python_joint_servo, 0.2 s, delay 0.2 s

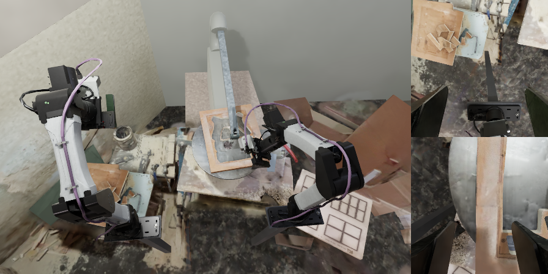R joints 13 87 49 -47 -42 -82, 224 -170 57, -9 66 -74, 99 12 -1, 65. L joints 11 85 111 -88 6 10, 272 351 316, 48 -2 -87, -2 -100 1, 87. Camera -172 40 993, 48 -3 -87, -7 -100 -1
right.servo_j([0.221, 1.522, 0.852, -0.823, -0.726, -1.433])
right.gripper.move(0.065)
left.servo_j([0.193, 1.476, 1.929, -1.527, 0.109, 0.181])
left.gripper.move(0.087)

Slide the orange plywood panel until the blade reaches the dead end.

right.servo_j([0.205, 1.572, 0.844, -0.779, -0.722, -1.446])
right.gripper.move(0.066)
